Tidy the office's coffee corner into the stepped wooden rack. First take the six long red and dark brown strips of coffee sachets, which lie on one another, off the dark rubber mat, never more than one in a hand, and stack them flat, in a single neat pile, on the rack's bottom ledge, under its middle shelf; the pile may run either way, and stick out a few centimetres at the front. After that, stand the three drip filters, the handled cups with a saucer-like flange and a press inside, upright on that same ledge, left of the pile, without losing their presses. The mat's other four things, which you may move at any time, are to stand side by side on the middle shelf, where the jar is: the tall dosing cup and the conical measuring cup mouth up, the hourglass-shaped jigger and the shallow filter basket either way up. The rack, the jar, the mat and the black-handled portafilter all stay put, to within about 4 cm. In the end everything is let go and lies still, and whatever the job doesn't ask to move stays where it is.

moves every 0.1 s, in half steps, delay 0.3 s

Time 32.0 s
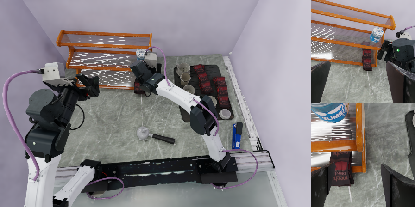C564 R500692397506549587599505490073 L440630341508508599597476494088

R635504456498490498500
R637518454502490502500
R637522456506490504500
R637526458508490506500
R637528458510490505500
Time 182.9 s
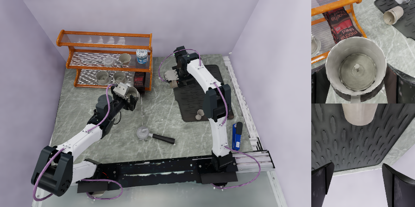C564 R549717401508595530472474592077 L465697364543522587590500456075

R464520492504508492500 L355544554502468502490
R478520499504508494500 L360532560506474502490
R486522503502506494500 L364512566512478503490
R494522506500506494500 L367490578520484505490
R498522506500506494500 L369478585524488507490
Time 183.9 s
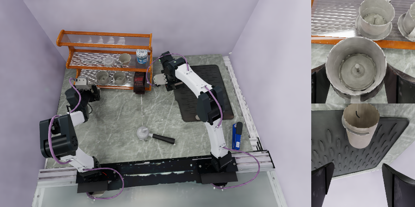C564 R538716397509593534473469591077 L404719386499533595600496502075

R498514506 L464470530514506509490
L481470519514506509490
R500490502 L489468513512508509490
R500490500 L495472510512506507490
R502494498 L498472508512508507490
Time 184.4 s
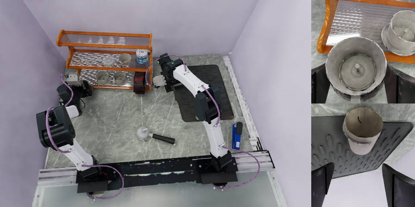C564 R537720398512593533473471592077 L395719391496530595600497505075

R502496496 L496472508510506507490
R502496496 L496472508510506507490
R502496496 L496474508510506507490
R502496496 L498478506508504504490
R502496498 L500484504506502504490
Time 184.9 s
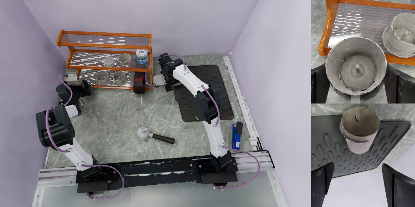C564 R537720399512593534473470591077 L395719392498529596600498503075

R500496498 L500490502
L500494500
hold
R500496500
hold
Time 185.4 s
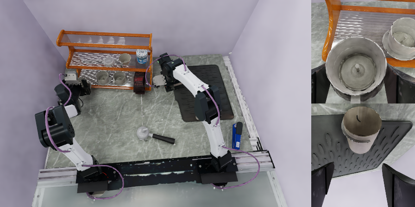C564 R537720398512594533473471592077 L395716393499526597600500501075

R500502504 L500502504
R500508506500502502500 L499508510
R501518510 L499514524498500498490
R501528514500504504500 L496520538
R503546518500506504500 L497534554
R503560524500506504500 L502550562494498496490
R502576528498506504500 L508558567492498496490
R508586529496506504500 L506558568494496496490
R510582527496504504500 L500552562494494496490
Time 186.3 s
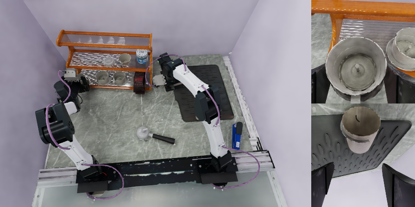C564 R537720399512593535473469591077 L393716400499523597600501500075

R510572527498504504500 L497548554494494496490
R507560522 L498544540494494496490
R505556518 L500542528492494496490
R505552512 L501540514492494494490
R506544508 L504538508492494494490
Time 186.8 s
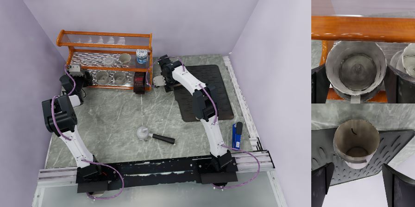C564 R538729403512593534475469592077 L393721414500522598600502499075

R506538508 L502536502492494494490
R506536506 L502534500492494494490
R506536506 L502530500492494494490
R506536506 L504528500492494494490
R506534504 L504528500492494494490
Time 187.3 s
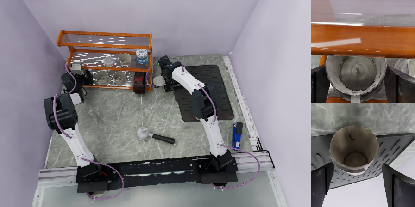C564 R537730404512593534476469592077 L393723415500522597600502499075

R506526500 L504528498492496496490
R502512498 L502524496494496496490
R498502496 L500516496
R498500496 L498506498
R500500496
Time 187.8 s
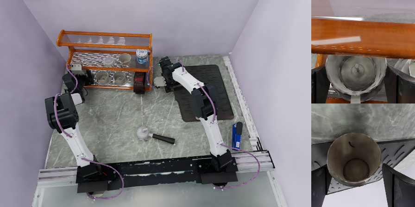C564 R538735405511594533477470593077 L394725415499524597600500501075

R500498496
R500498496
R500496498
R498496498
R498496498
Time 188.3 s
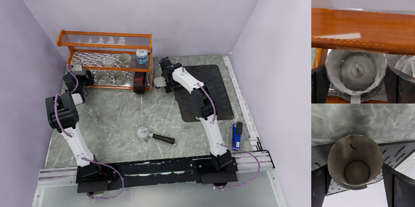C564 R538736404511594532476471593077 L393726415498525597600500503075

R498496498
R498494500
R500494500
R500494500
R500494500502500502463 L502500498500502500514
R500496502502500502463 L502500500498502500514
R500494502502500502472 L502500498498502500513
R500494498500500500484
R498474498504502502484 L500478496502502502500
R496456498508502504484 L500454492506502502500
